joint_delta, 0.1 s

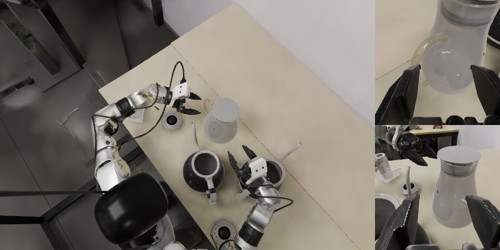R joints -62 -43 25 17 50 23 59, 350 -13 207, 16 97 -19, 99 -17 -3, 48. L joints -31 75 -13 8 -63 26 -38, 363 206 153, 69 -59 -41, -64 -77 3, 50. Camera 102 -88 996, 21 29 -94, 81 -59 0

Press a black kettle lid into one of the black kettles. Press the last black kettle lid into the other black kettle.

R613411444396549496487497 L608529565428443496615496
